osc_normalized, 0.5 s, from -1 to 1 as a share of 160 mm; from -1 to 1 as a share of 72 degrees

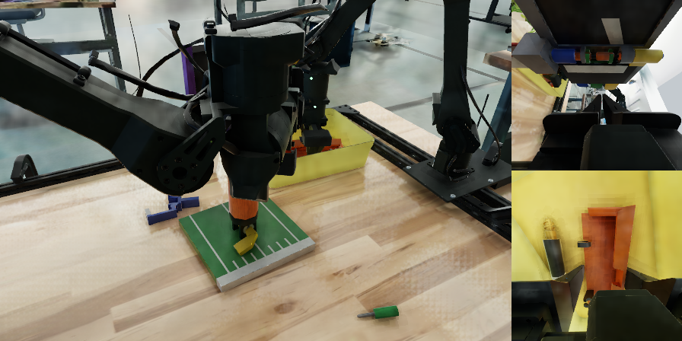R 214 -268 15, 0 0 -100, 92 -40 0, 51. L 11 -77 278, 77 -64 -2, 2 0 100, 0. Camera -391 168 452, 75 -37 -55, -45 -89 0

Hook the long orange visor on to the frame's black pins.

[-0.001, 0.000, 0.194, -0.001, 0.002, 0.000, 0.76, -0.031, 0.062, 0.185, 0.004, -0.003, -0.008, 0.62]
